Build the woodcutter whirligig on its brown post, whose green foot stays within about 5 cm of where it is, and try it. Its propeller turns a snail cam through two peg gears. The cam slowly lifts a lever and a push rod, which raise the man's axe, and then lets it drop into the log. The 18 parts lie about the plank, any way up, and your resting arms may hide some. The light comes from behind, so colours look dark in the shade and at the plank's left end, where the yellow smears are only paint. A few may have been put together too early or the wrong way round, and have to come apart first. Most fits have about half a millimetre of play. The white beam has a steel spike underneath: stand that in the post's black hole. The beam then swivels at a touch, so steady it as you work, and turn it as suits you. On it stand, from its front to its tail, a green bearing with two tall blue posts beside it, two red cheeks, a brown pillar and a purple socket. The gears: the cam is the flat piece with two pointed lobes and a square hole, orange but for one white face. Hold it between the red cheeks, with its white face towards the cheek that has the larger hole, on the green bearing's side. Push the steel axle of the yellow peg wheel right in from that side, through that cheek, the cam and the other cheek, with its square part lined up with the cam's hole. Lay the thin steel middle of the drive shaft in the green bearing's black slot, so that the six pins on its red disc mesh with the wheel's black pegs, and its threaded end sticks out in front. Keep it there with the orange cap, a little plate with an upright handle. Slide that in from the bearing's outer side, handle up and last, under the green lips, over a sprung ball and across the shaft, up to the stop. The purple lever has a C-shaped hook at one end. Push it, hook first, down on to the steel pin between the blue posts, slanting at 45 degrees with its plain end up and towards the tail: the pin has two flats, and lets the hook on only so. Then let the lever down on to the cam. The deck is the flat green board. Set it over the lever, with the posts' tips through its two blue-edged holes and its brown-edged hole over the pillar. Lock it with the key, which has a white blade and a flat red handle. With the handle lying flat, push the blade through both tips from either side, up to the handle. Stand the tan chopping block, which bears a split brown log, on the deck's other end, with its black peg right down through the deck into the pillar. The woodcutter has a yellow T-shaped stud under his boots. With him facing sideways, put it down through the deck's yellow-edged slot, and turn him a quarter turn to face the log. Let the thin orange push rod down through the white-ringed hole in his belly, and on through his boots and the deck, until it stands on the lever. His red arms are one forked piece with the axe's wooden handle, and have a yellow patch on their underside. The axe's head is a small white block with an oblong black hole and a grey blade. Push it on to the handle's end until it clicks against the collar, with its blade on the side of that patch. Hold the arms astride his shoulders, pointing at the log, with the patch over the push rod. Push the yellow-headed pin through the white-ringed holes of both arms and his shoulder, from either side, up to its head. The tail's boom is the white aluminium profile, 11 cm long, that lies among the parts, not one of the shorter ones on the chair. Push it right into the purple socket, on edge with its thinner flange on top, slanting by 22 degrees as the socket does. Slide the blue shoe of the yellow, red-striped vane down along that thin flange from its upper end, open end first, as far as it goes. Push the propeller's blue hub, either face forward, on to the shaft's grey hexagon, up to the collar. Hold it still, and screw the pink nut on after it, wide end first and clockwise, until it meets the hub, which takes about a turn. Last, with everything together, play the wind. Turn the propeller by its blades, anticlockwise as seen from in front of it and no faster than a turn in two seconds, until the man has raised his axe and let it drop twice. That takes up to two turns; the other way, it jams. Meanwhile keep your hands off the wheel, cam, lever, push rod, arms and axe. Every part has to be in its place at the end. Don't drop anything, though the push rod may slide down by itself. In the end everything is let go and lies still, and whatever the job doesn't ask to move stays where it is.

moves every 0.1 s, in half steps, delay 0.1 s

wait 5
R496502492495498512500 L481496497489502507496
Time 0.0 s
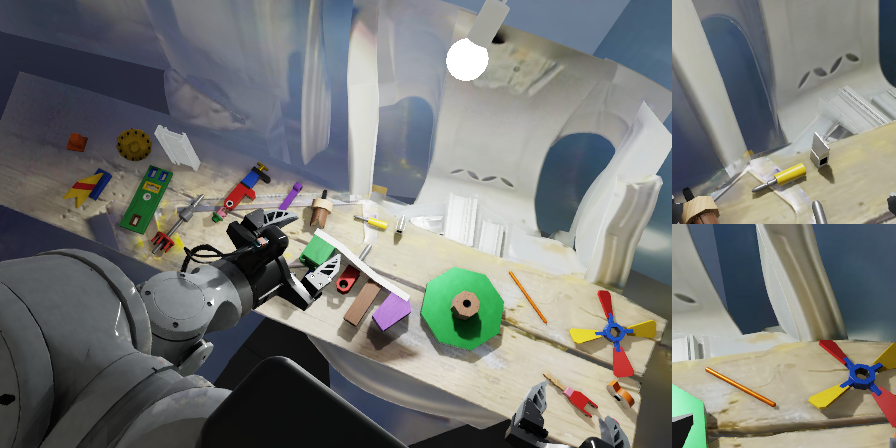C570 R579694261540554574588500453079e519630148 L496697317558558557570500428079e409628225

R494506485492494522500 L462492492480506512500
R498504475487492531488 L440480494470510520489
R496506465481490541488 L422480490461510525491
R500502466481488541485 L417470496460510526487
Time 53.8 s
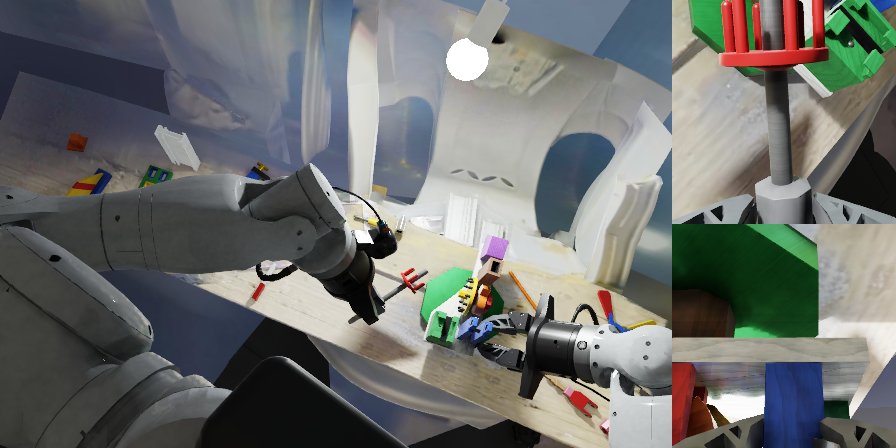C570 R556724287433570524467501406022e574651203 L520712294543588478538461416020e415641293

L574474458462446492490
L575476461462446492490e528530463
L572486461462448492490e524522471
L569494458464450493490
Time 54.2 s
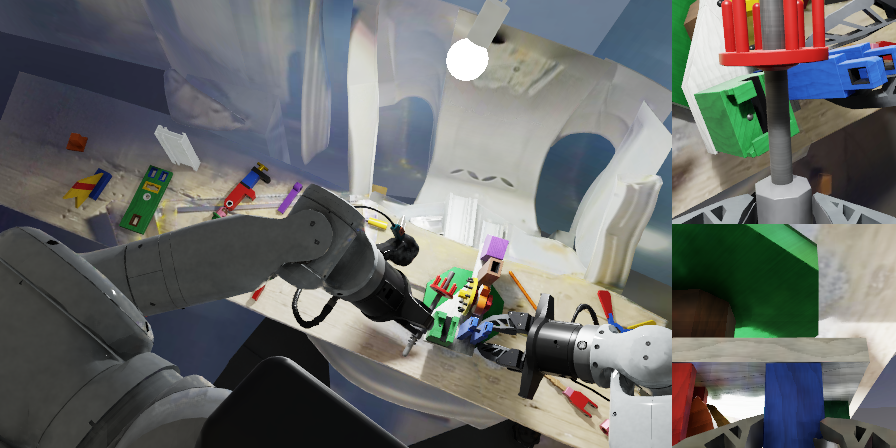C570 R556724287433570524467501406022e574651203 L535707286557579476563440451020e422650281

L545520468475468495490
L518542484488488498490
L504544498
L503528497
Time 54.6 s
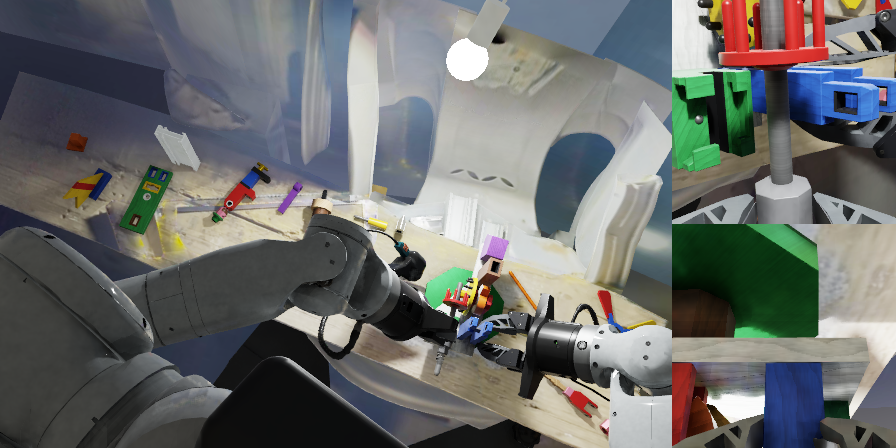C570 R556724287433570524467501406022e574651203 L542712281563574477569433472020e425654274

L503512500
L504500501
L506494500
L506494500
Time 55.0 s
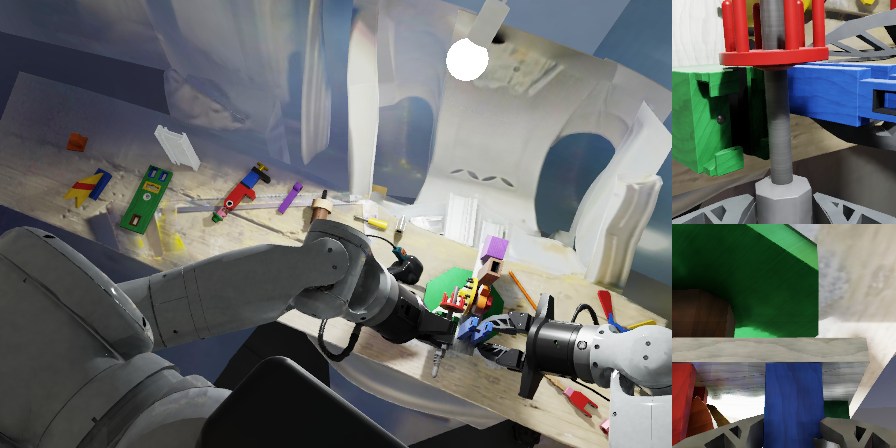C570 R556724287433570524467501406022e574651203 L542715281563574477569433473020e426654274

L506496500
L506496500
L506494500
L506494500
L506496500
L506496500
L506494500
L506494500
L506496500
L506496500
L506494500
L504494501
L504494501
L504496501
L504496501
L506494500
L504496501
L504496501
L504494501
L504494501
L504496501
L506498500
L506498500500498494490
L506498500
hold
L502504501
L502508501
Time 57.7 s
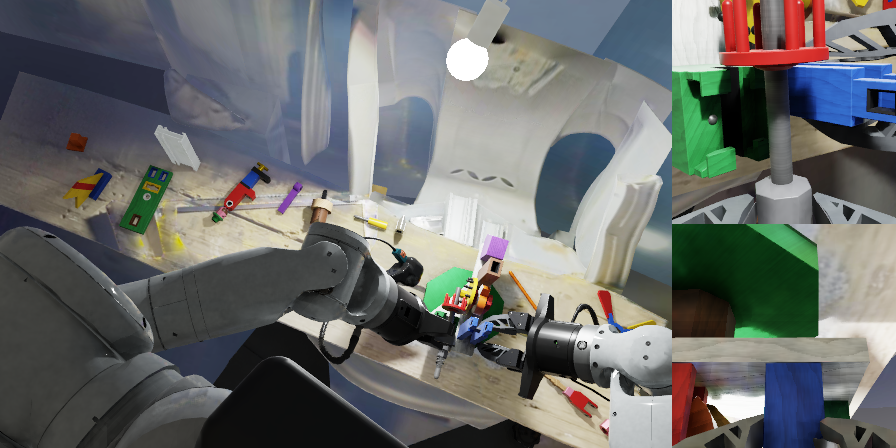C570 R556724287433570524467501406022e574651203 L543715281565573477568431473020e426654273

L503512500
L503512500
L504508501
L504508501
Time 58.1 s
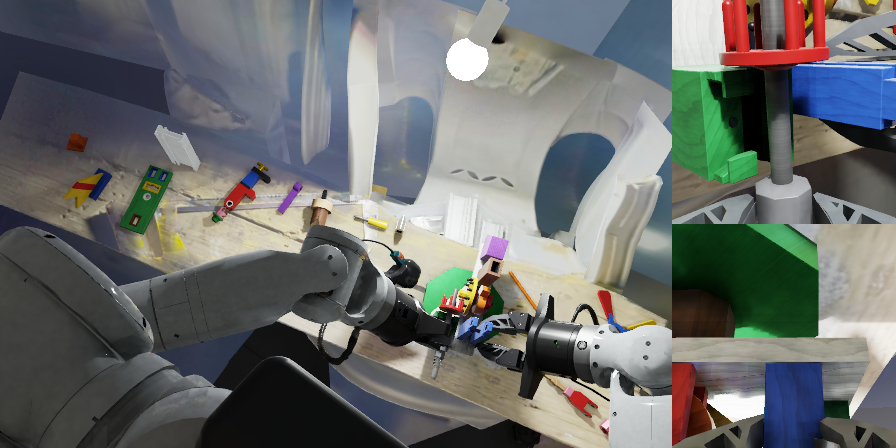C570 R556724287433570524467501406022e574651203 L542718281564573477568432473020e426654273

L506508500
L506508500
L506508500
L504510501
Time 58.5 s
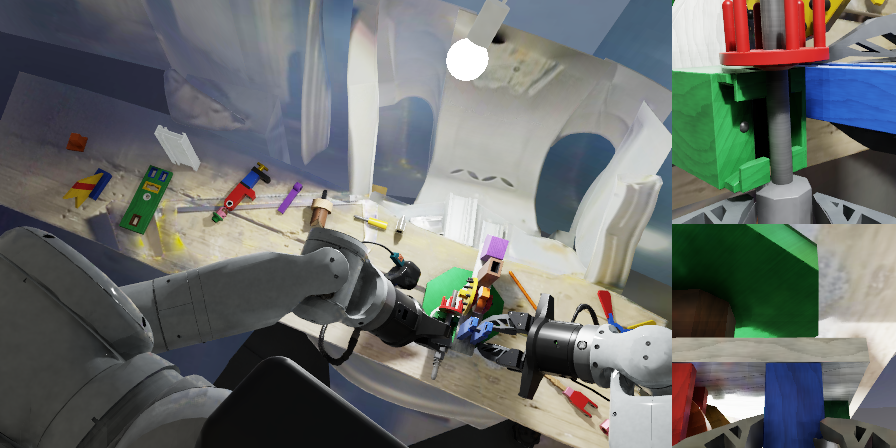C570 R556724287433570524467501406022e574651203 L542720281565573477568431473020e426654274

L504510501
L504510501
L504510501
L503510500
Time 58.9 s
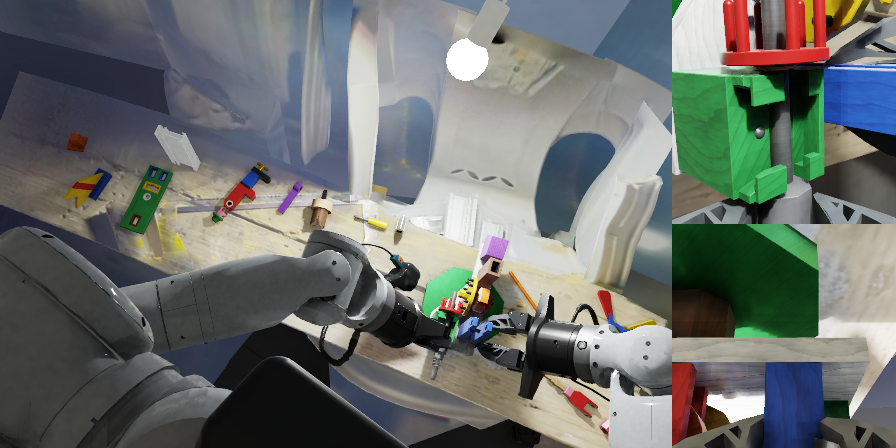C570 R556724287433570524467501406022e574651203 L543723281565573477568431473020e427655274

L502506501
hold
L500500500
hold
L500498500
hold
L500498500500500500516
L500498500500500500516
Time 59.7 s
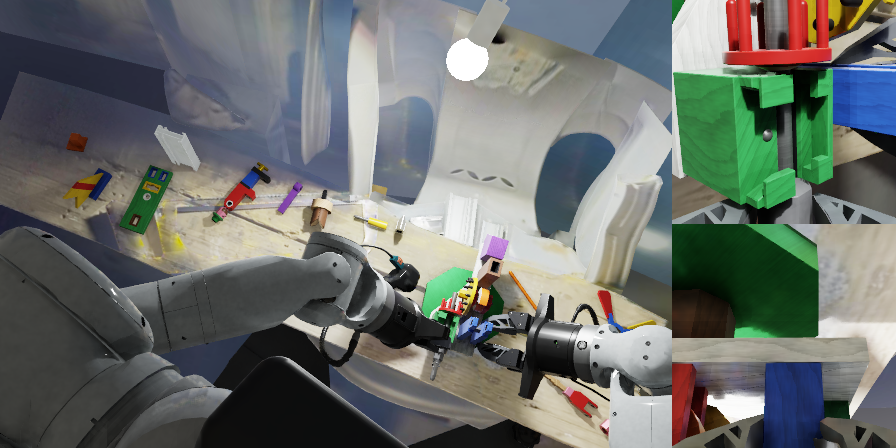C570 R556724287433570524467501406022e574651203 L543724281565573477568431474021e427655274

L500498500500500500513
hold
hold
hold
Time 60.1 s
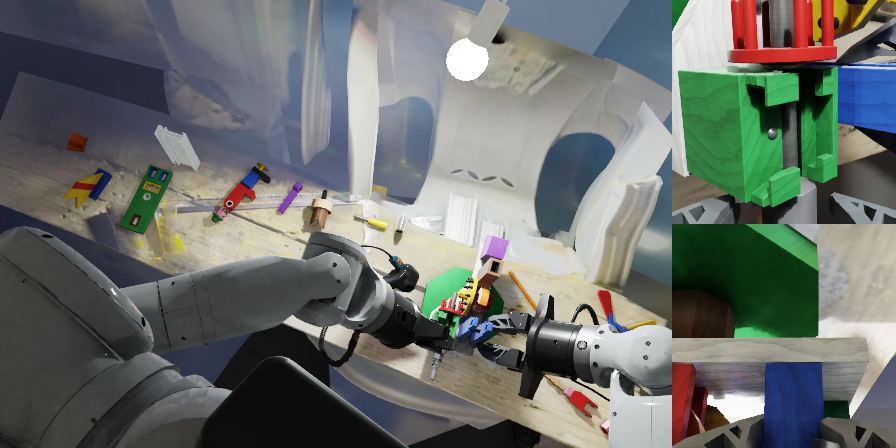C570 R556724287433570524467501406022e574651203 L542724281565573477568431473034e426654274

hold
L491486505
L479476509
L462462518503496500500
L448452522504492501500
L427462540516472506500
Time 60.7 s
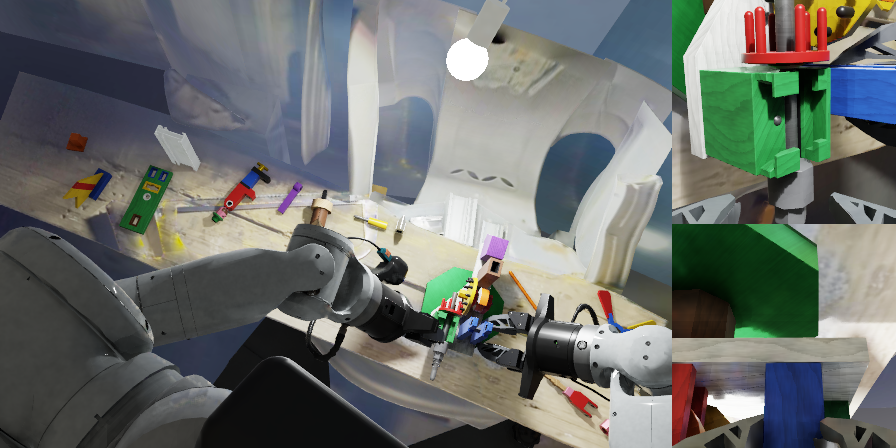C570 R556724287433570524467501406022e574651203 L537718283565573479569432474034e421651273

L416474557529454509500
L402486551524454512500
L399488551515460510500e443448444
L398494563511466512495e451450456
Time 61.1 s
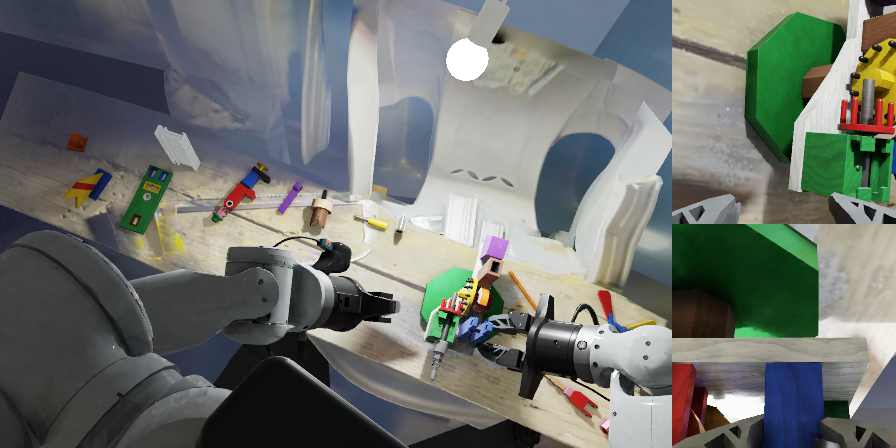C570 R556724287433570524467501406022e574651203 L519713295561578511579440485034e406641266

L398498563507468511495
L398500566505472509500
L396502564504474511500
L395500569504472511500
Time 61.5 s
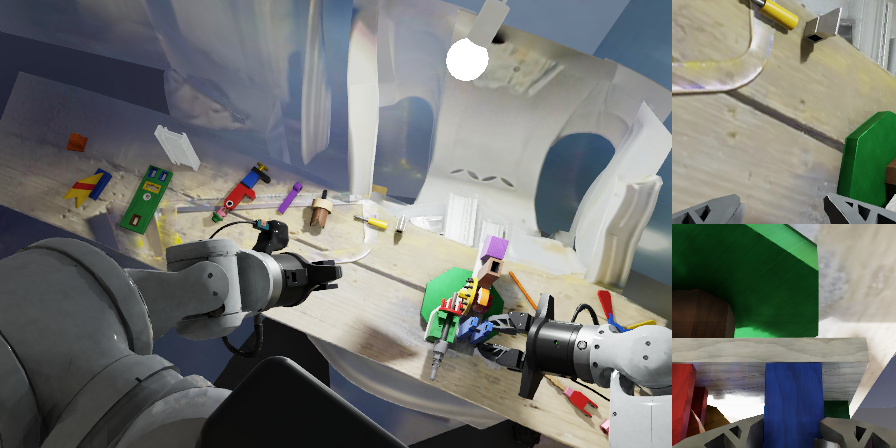C570 R556724287433570524467501406022e574651203 L499713308551582527585447501030e398632259

L397498567504472511500
L397498567504474511500
L395500569505474509500e492478470
L392502569504472511500e497486466
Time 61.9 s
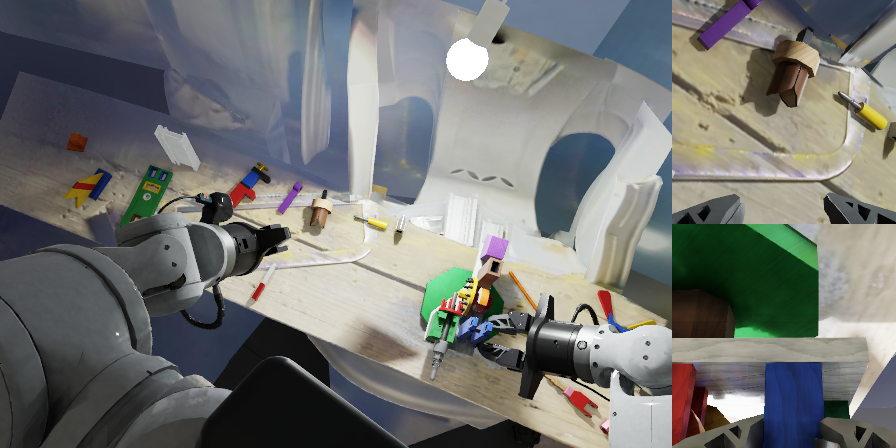C570 R556724287433570524467501406022e574651203 L478713322539584538587453515030e394624256

L392504566504470511500
L392500569504472511500
L392502566504472511500
L392500569504472511500
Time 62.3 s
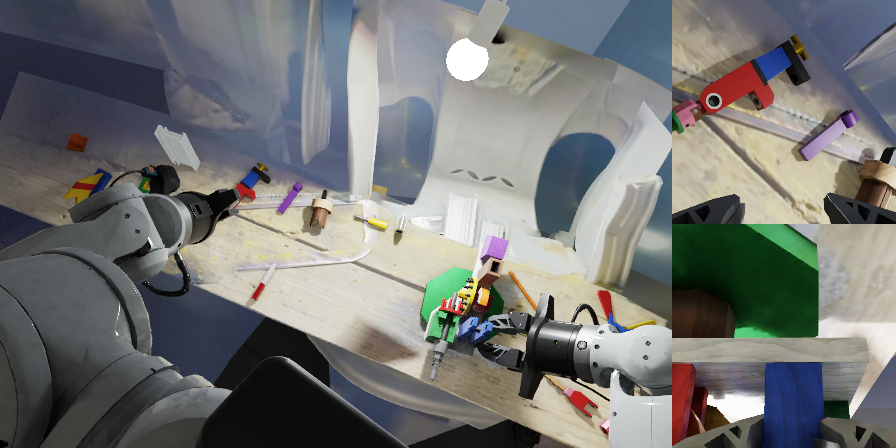C570 R556724287433570524467501406022e574651203 L457713335525585546585458531030e393623252

L392502566504472511500
L394500570505472509500
L395500569505470509500e512522505
L394500570505470509500e512526510
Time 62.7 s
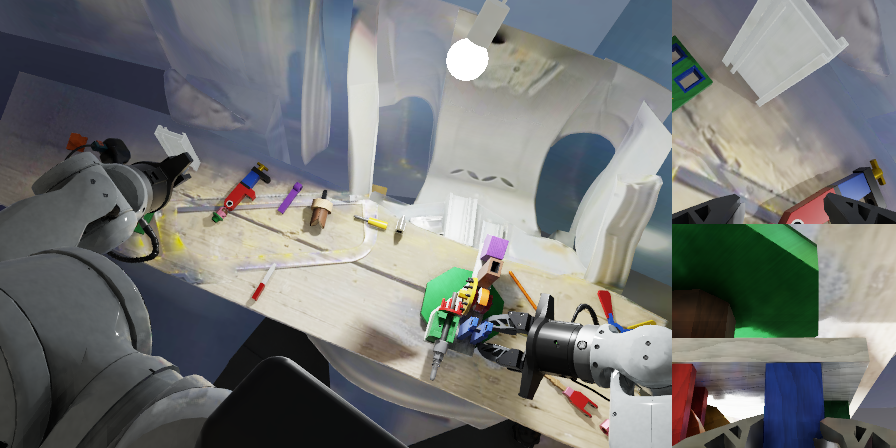C570 R556724287433570524467501406022e574651203 L436713348509585551581464546030e394624253

L395500569505472509500
L397508567503470513500
L397514567500466516500
L405536564495460519500
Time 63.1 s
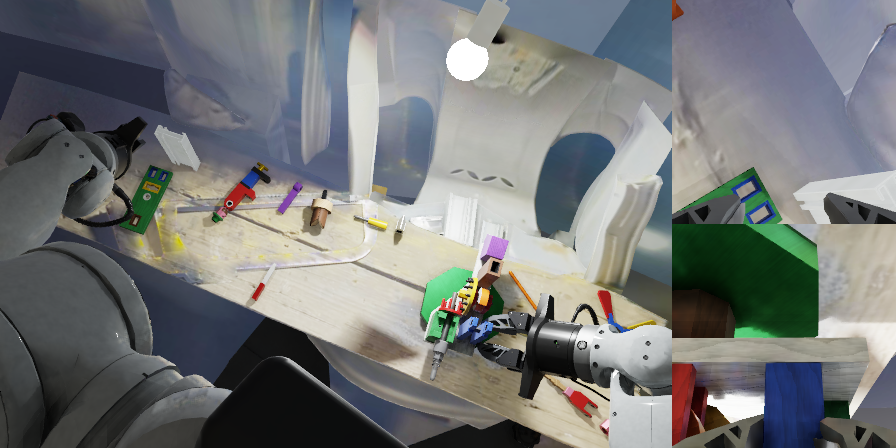C570 R556724287433570524467501406022e574651203 L415714361490584553572470562030e397629259

L411556559489456522500
L429576550483452527500
L439588545480450530500e601570629
L464574537484462523500e599554609
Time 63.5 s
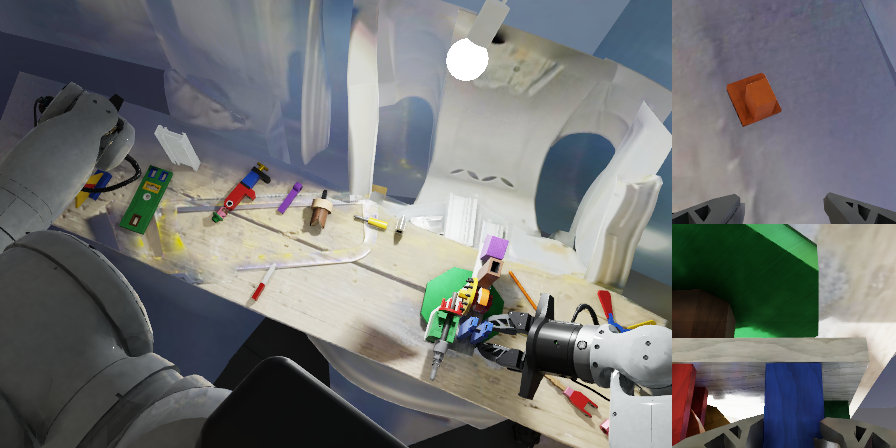C570 R556724287433570524467501406022e574651203 L396727371459584536552489585030e405638277

L479556525487472515500
L490528512494484508500
L502510504497494500500
hold
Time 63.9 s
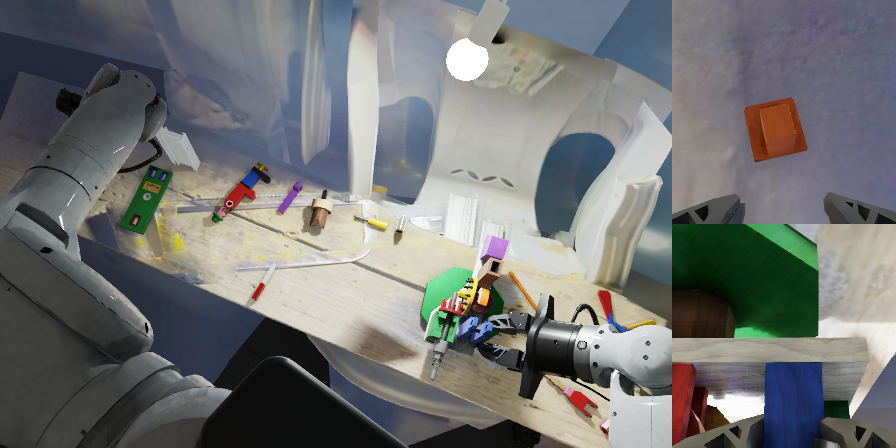C570 R556724287433570524467501406022e574651203 L392735376446581522537499593030e419644292

hold
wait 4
L481510505
L465516510501500498500
L465512507
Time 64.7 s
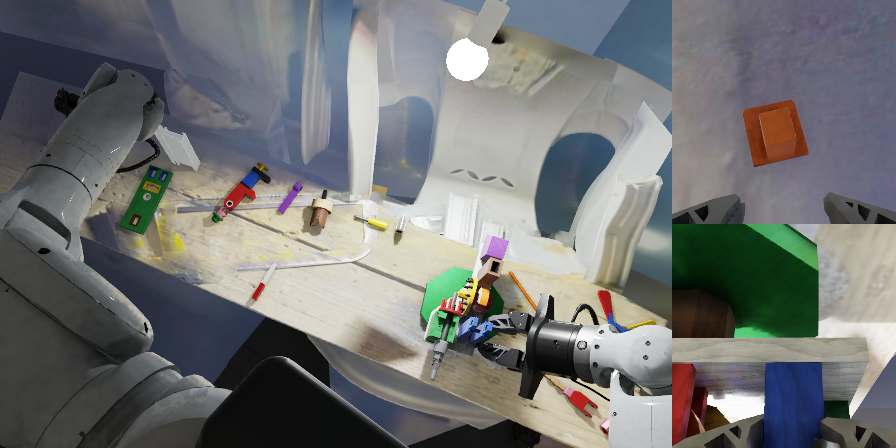C570 R556724287433570524467501406022e574651203 L390737376446581522538499593030e420644293

L474510507
L478512508503500500500
L481512507
L483510504
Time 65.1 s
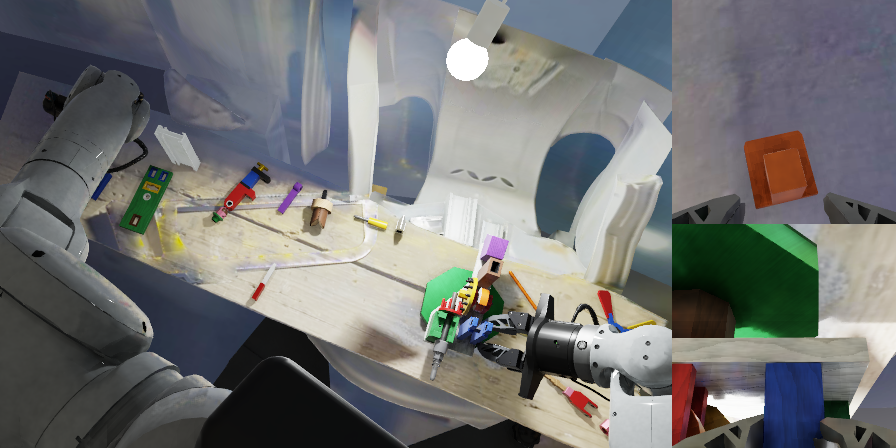C570 R556724287433570524467501406022e574651203 L384740378447582523537498593030e421644296

L488508505
L491508505
L493510505
L495512503
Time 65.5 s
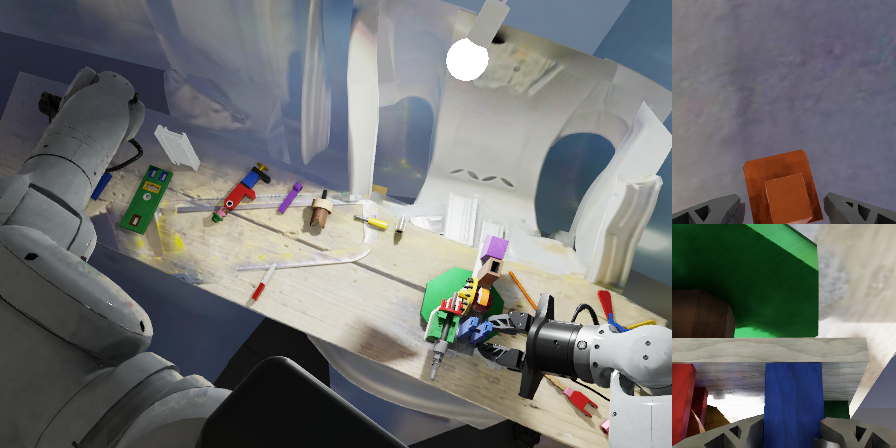C570 R556724287433570524467501406022e574651203 L382741379447581523537498593030e423643298

L496512502
L497506500
hold
L500500500500500500470
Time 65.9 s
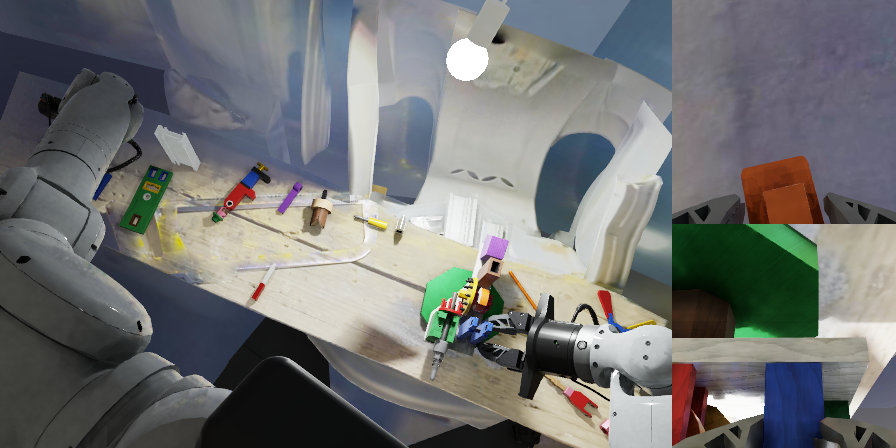C570 R556724287433570524467501406022e574651203 L381743379447581523537498593030e425643300

L502500501500500500470
L502500501500500500483
L500500500500500500487
L500502500500500500487
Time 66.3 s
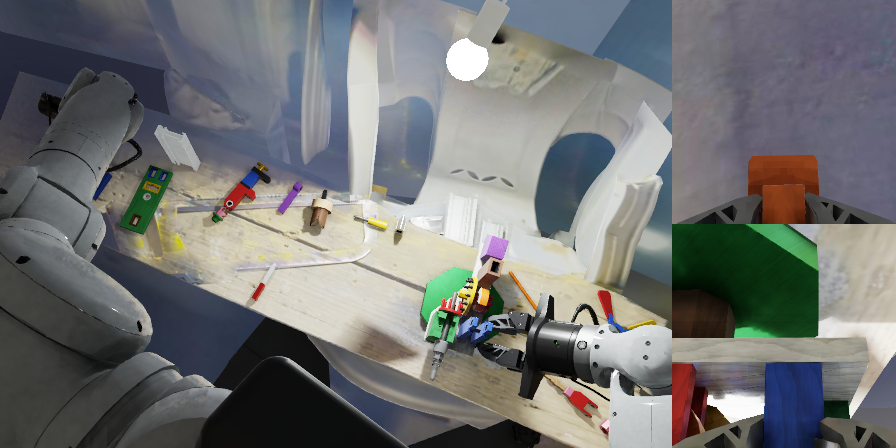C570 R556724287433570524467501406022e574651203 L381743379447581523537498593013e425643300

L500502500500502500487
hold
hold
hold
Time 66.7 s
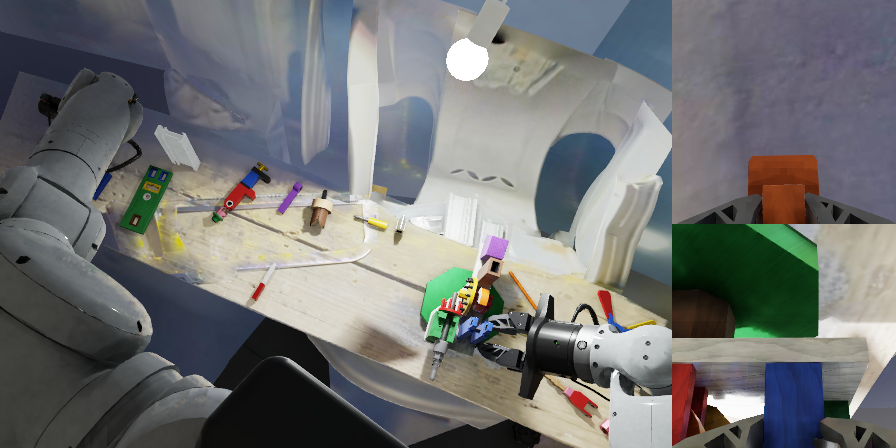C570 R556724287433570524467501406022e574651203 L381743379447581523537498593013e424643300

hold
L500484500
L500468500
L516448493500510500490
L534438484500522497490
L566456464497544495490
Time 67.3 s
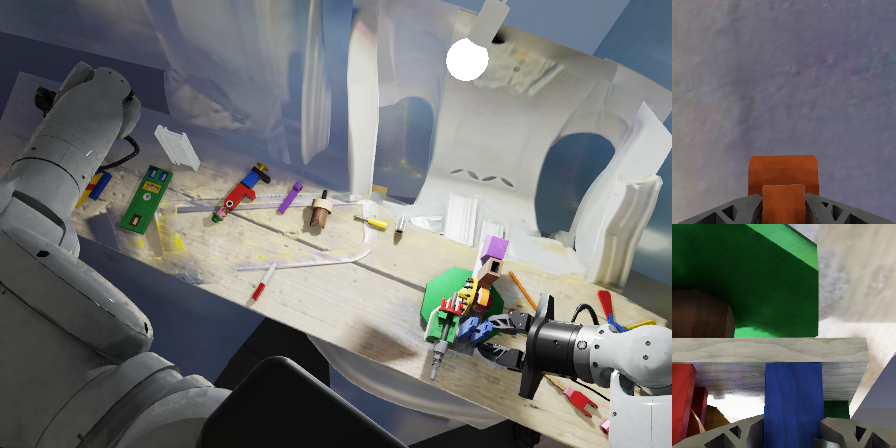C570 R556724287433570524467501406022e574651203 L384736378449582525542498591013e417642293

L588476451494558492490
L602490437491564492490
L598488439492564494490
L600488440494566492490e454458446
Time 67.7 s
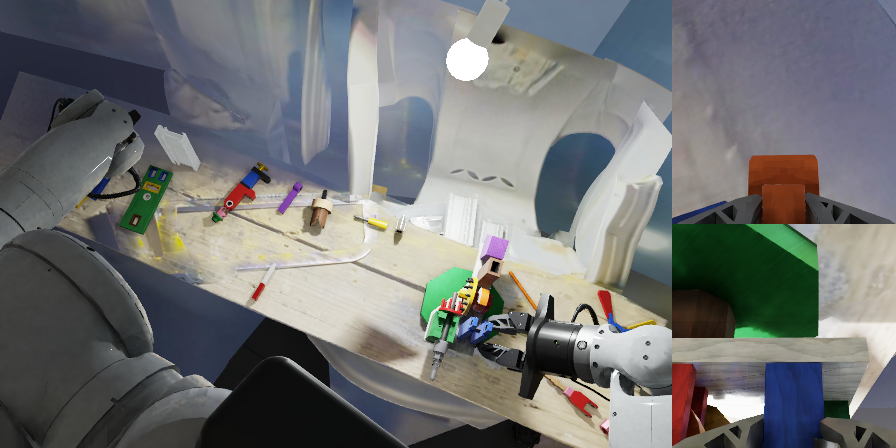C570 R556724287433570524467501406022e574651203 L402731368467586539574498567013e403635278

L598488439494564492490e462458458
L600488437492560494490
L600488437494562495490
L604490438495562496490
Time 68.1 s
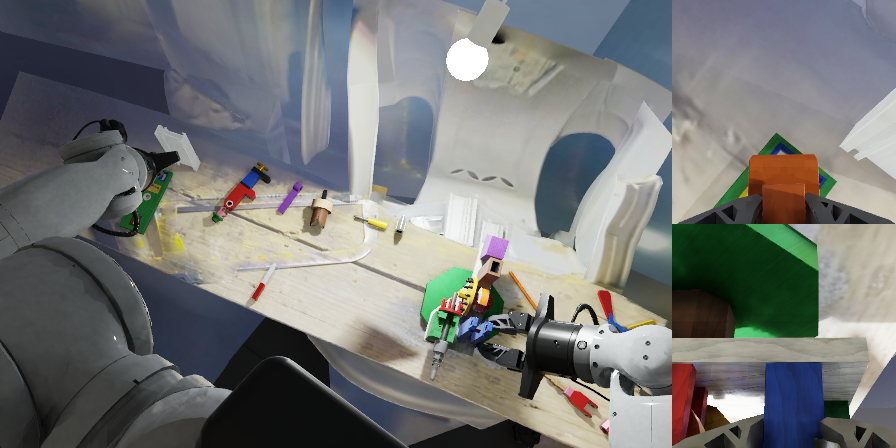C570 R556724287433570524467501406022e574651203 L423729357491589545596496528013e395627271

L601492433496560499490
L604490436496558502490
L602490437497556503490
L607490438502556501490e500492518
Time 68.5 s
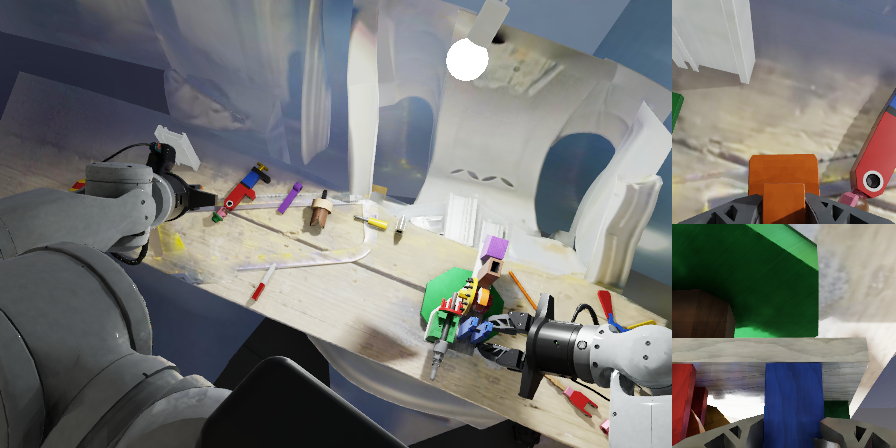C570 R556724287433570524467501406022e574651203 L444727344510590543599496485013e392619274

L605490437502556501490e503498518
L605490437503554500490
L609486442504556498490
L607488438504556498490
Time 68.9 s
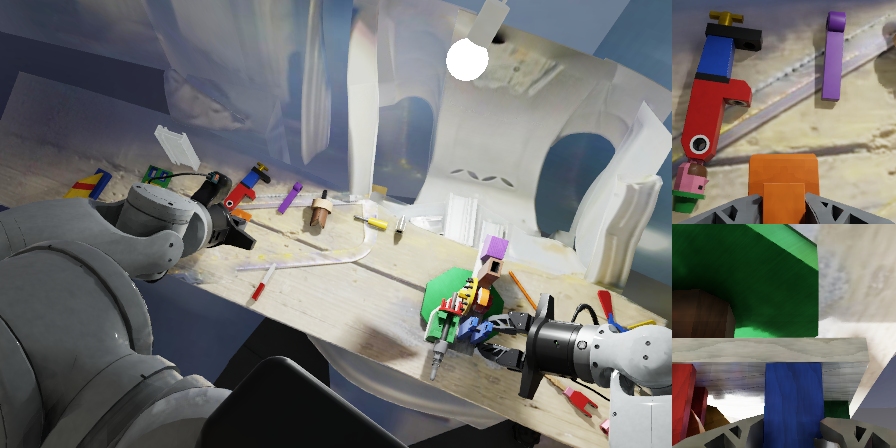C570 R556724287433570524467501406022e574651203 L465725332525589537585498448013e392618279

L607488441505558497490
L608488439504560495490
L607486441504560493490
L607486444504560493490
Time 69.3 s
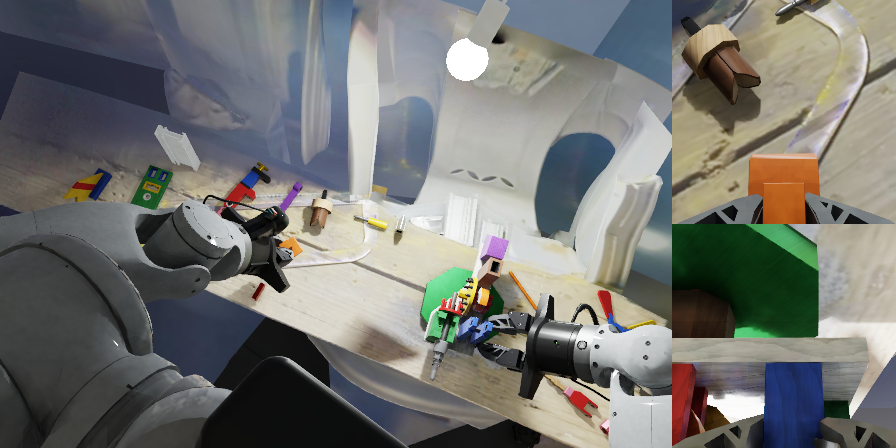C570 R556724287433570524467501406022e574651203 L486723319540588526556499417013e396622286

L604488444504562493490
L609486445503562490490
L603488446502560491490
L605488447502560491490
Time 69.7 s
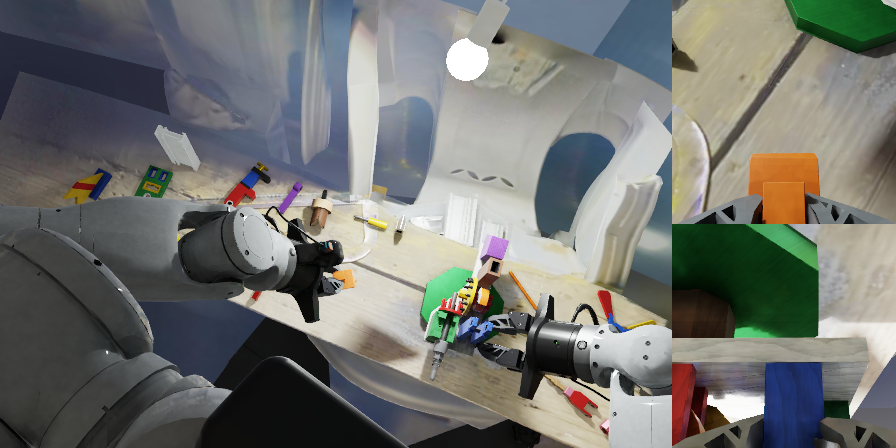C570 R556724287433570524467501406022e574651203 L507721306553585505513498401013e403628292

L605488450502562491490
L596488458504552493490
L588490464504542493490e570542525
L559496476501522496490e548532509
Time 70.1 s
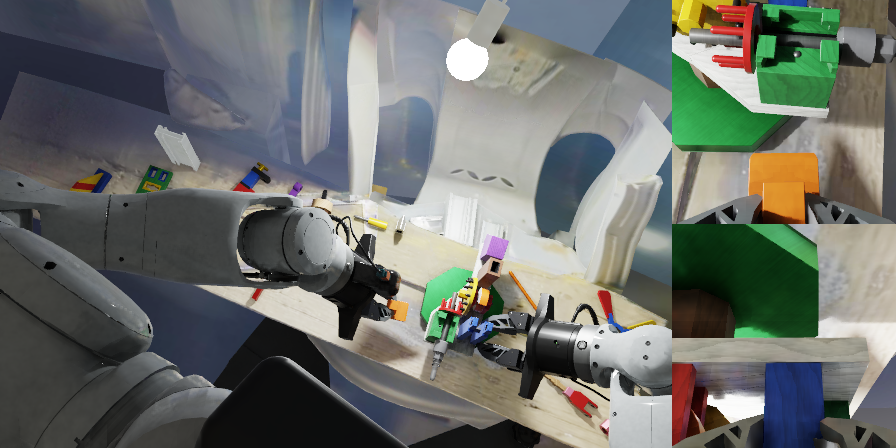C570 R556724287433570524467501406022e574651203 L526719294555582484472500404013e415637299

L536498494
L513502500
L507500501
hold
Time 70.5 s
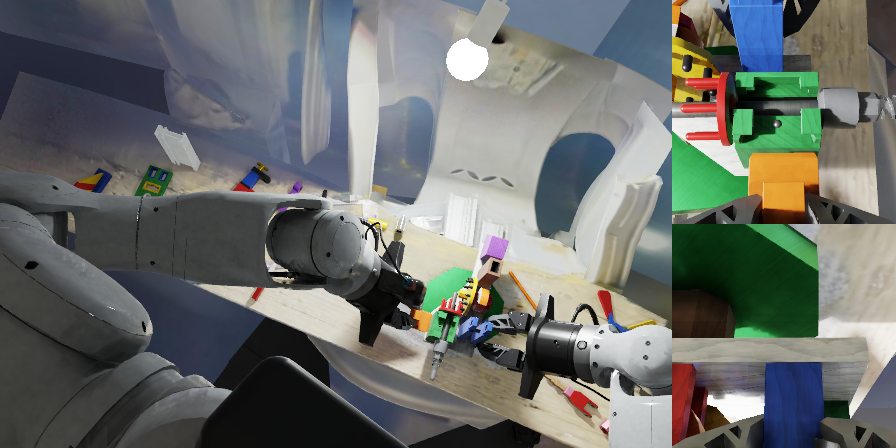C570 R556724287433570524467501406022e574651203 L533718292555581480467500406013e421641300

hold
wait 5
L502500501502502501490
L505500504502502504490
L505500504
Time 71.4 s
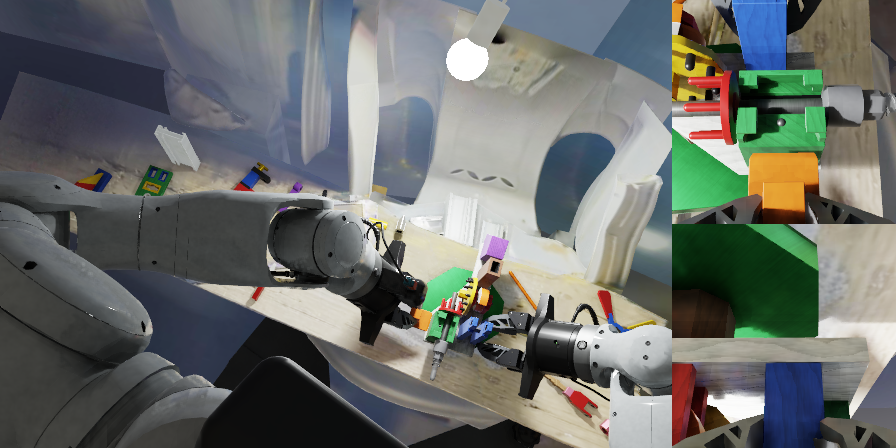C570 R556724287433570524467501406022e574651203 L533718292554582481466500406013e422641300

L504498501
L505500497
L509500495
L512500495
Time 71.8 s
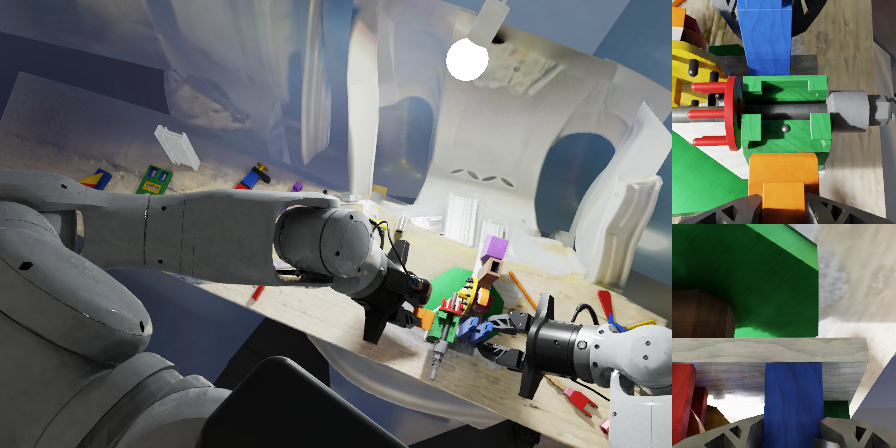C570 R556724287433570524467501406022e574651203 L534718292553583481466500406013e423642301

L511500496
L511500496
L511500496
L511500496
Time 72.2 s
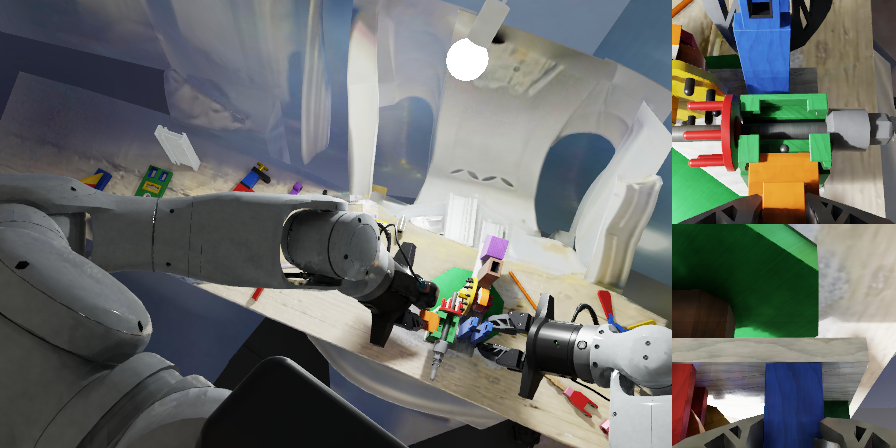C570 R556724287433570524467501406022e574651203 L536718291553583481466500406013e425643300

L511498496
L513498497
L514498496
L513498497
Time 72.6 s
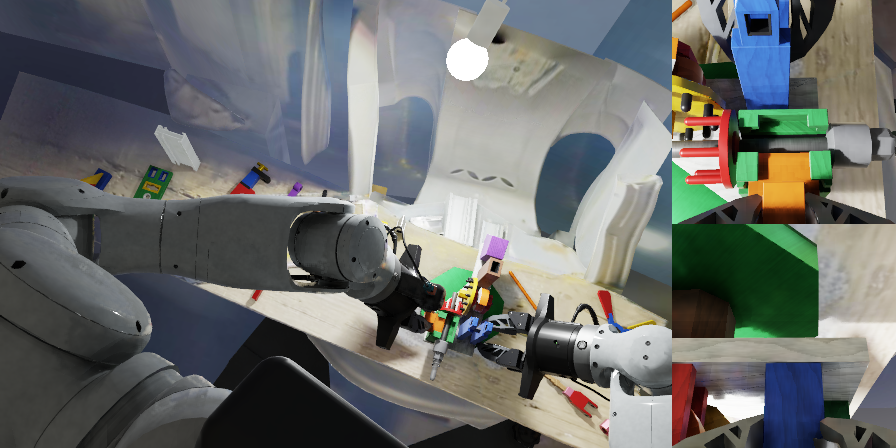C570 R556724287433570524467501406022e574651203 L538719291553583481466500406013e427644300

L514498496
L517498496
L515498497
L514498496
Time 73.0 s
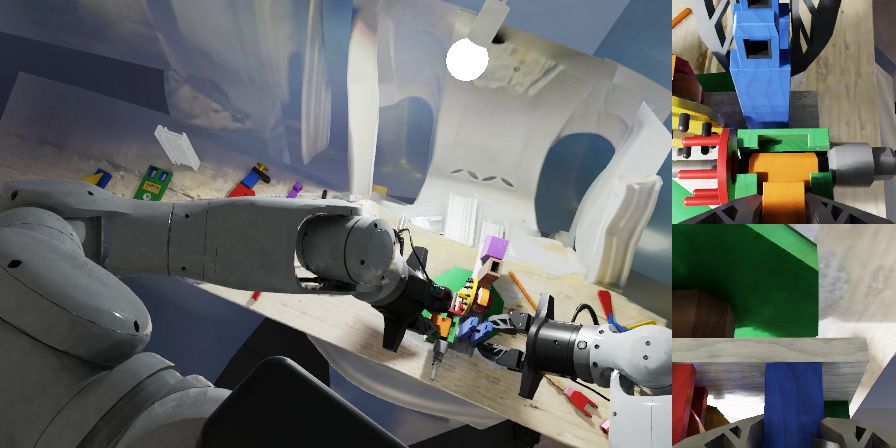C570 R556724287433570524467501406022e574651203 L540718290553583481466500406013e429645300

L514500496
L515500497
L500500500
L500500500
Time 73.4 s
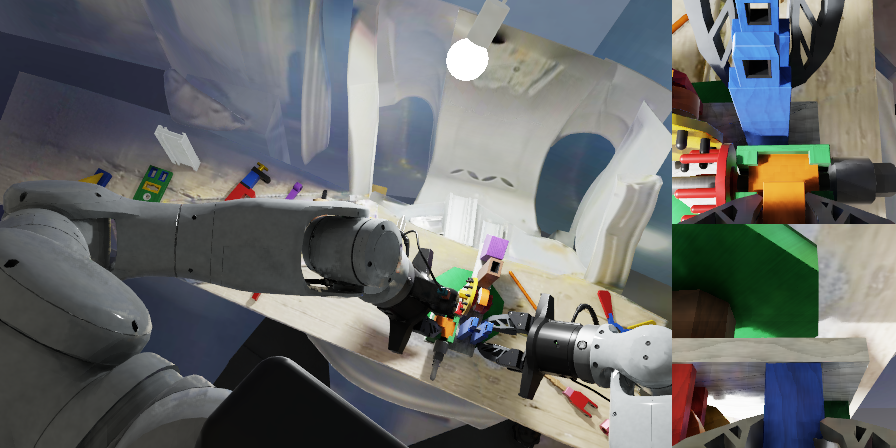C570 R556724287433570524467501406022e574651203 L542718289552583481466500406013e430646300

hold
hold
hold
L502500501500500500516
L502500501500500500516
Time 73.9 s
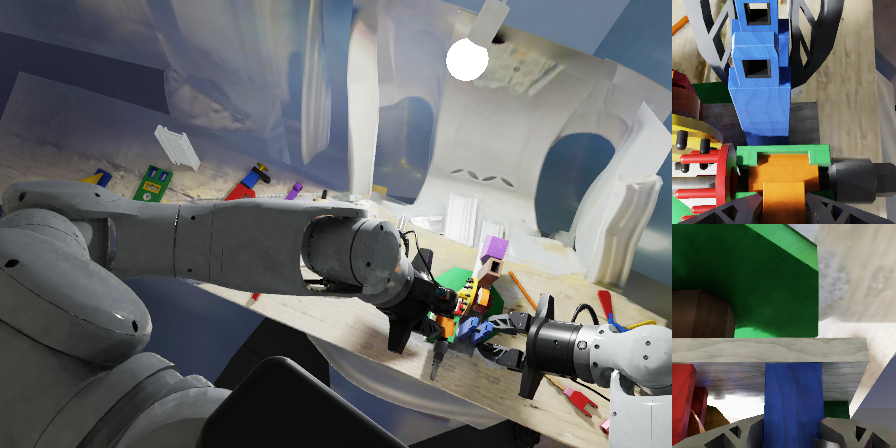C570 R556724287433570524467501406022e574651203 L542718289553583481466500406014e430646300

L500500500500500500513
hold
hold
hold
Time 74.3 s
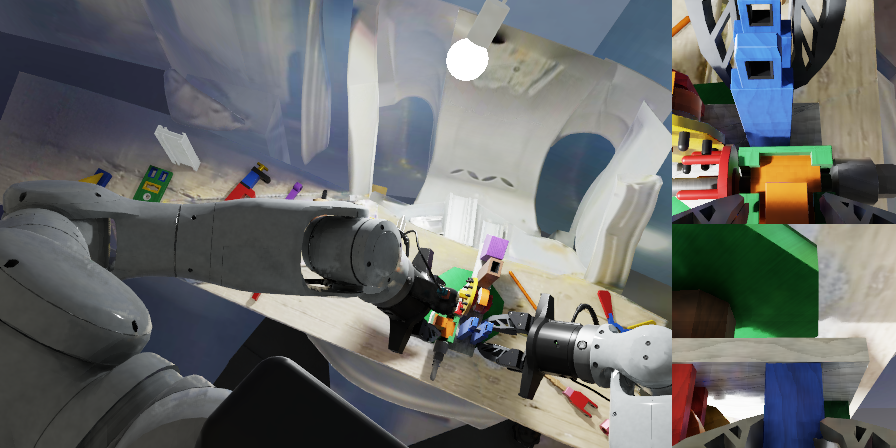C570 R556724287433570524467501406022e574651203 L542718290553583481466500406027e430646300

hold
L490486502
L482472506
L465458517500494500500
L450450526500488500500
L426482548503468500500
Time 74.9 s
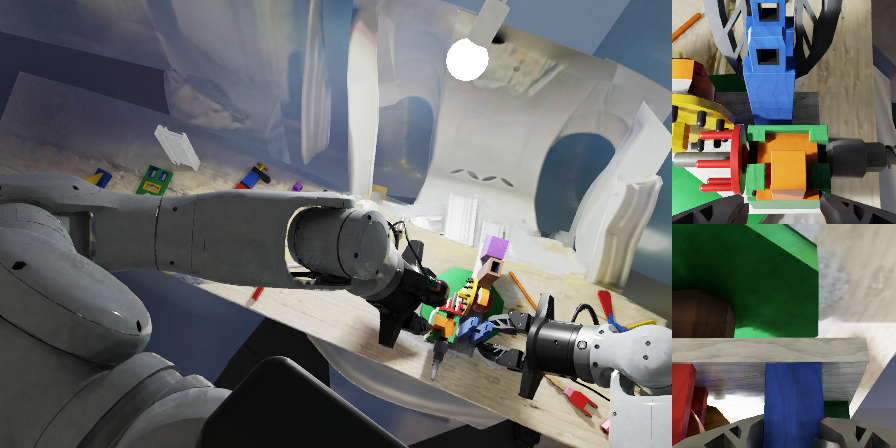C570 R556724287433570524467501406022e574651203 L537713292553583482468500405027e424643300

L412512562504450501500
L396534562503444505500
L399532564503444503500
L398532566504444501500
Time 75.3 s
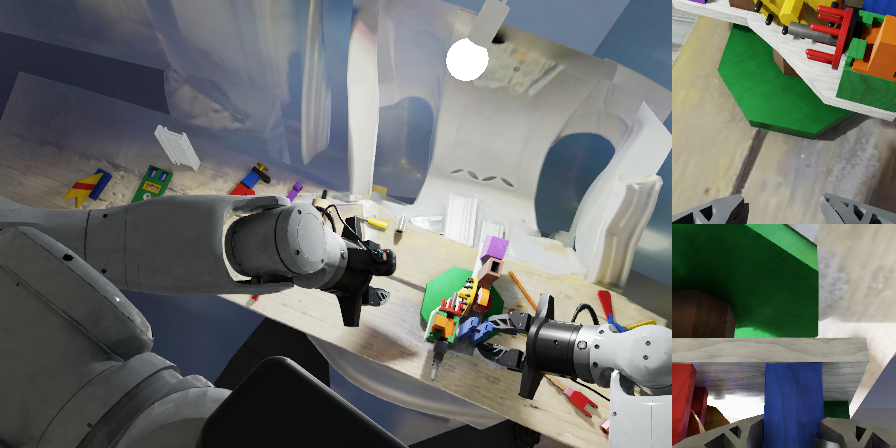C570 R556724287433570524467501406022e574651203 L520715305555583505503504400027e409637291

L396534564503444503500
L398536563503444503500
L397540567503442503500
L399548564500444500500
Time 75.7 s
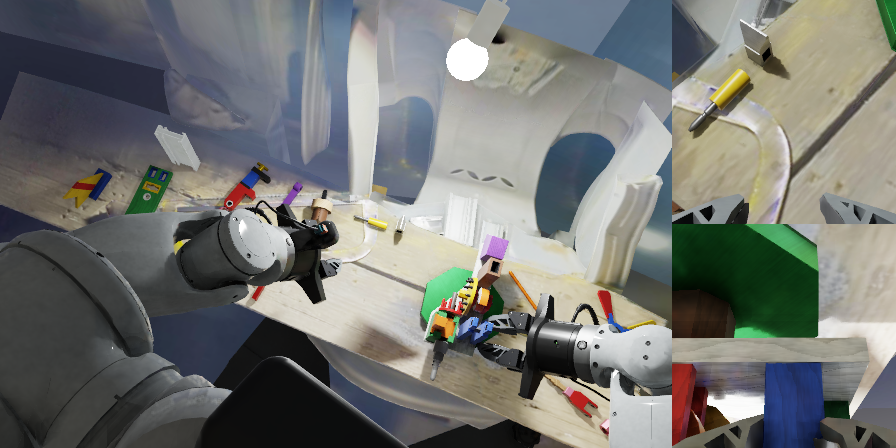C570 R556724287433570524467501406022e574651203 L500721319548583529542507409027e401633279

L402554564498446499500
L403564562495448496500e512526439
L407570561494448495500e522532446
L427558546494458495500
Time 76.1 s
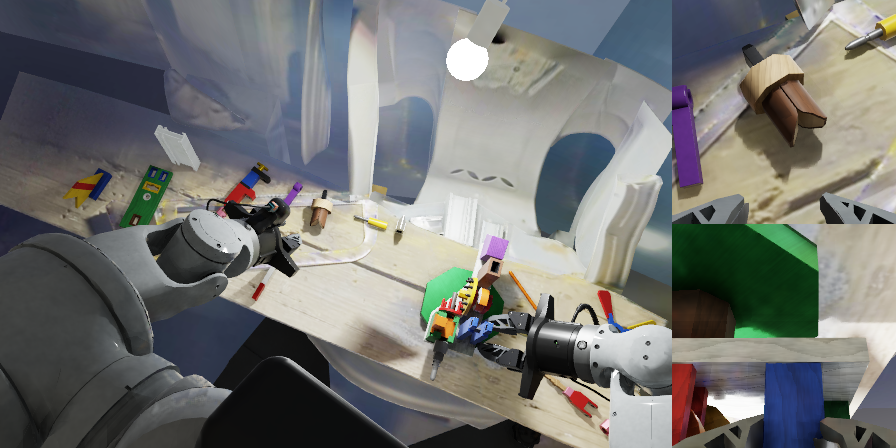C570 R556724287433570524467501406022e574651203 L482732332536583543572504431027e401636268

L449540536498472496500
L476518522500486497500
L491506508
hold
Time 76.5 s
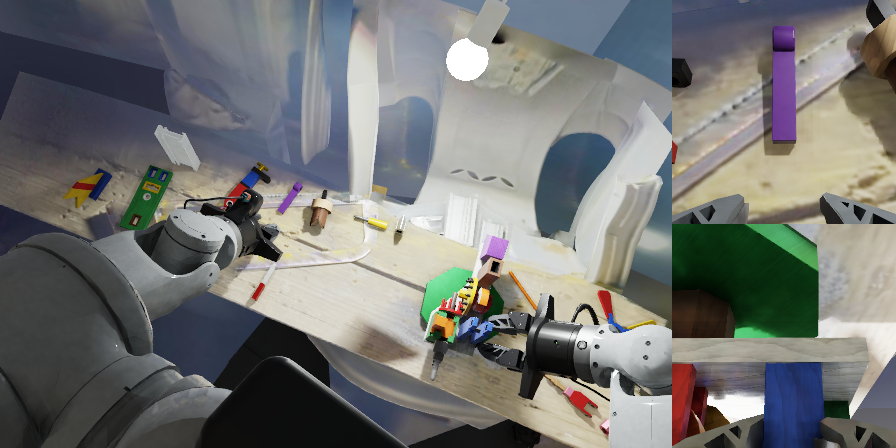C570 R556724287433570524467501406022e574651203 L473739338530583547583501444027e404639264

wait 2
L513506519
L523514532497500500500
L521512531
L516512524
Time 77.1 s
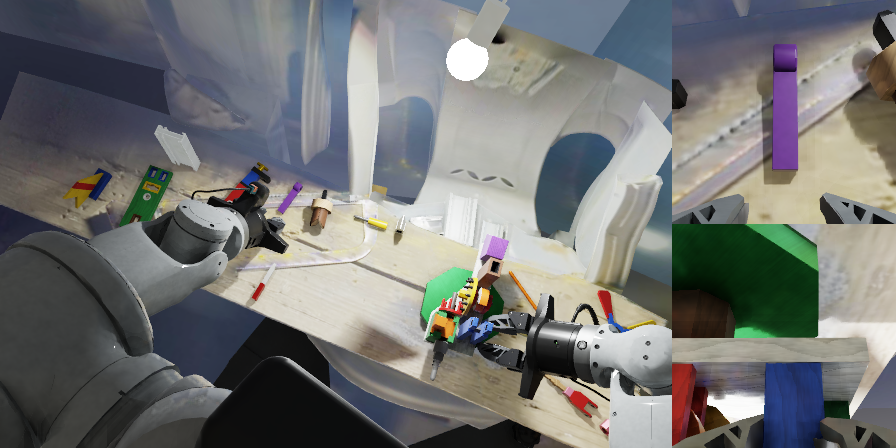C570 R556724287433570524467501406022e574651203 L475741342530583546583501444027e407642267

L514514517
L514514517
L511512515
L506508508
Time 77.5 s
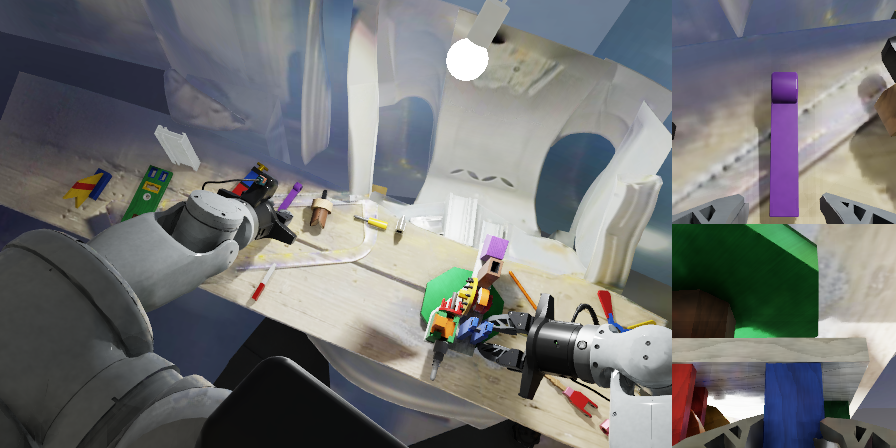C570 R556724287433570524467501406022e574651203 L478743345530583546583500445027e410645269

L503508505
L502510504
L503512505
L505512507
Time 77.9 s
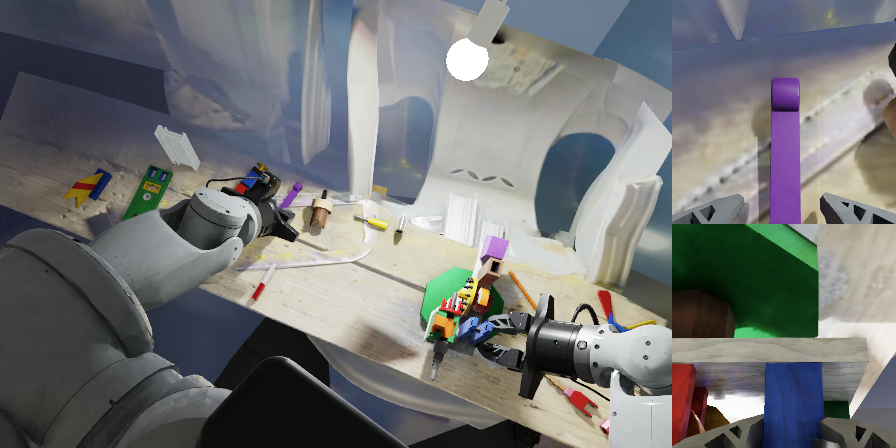C570 R556724287433570524467501406022e574651203 L479745347530584546583500444027e412646271

L505512507
L503506503
hold
L500500500498500499472
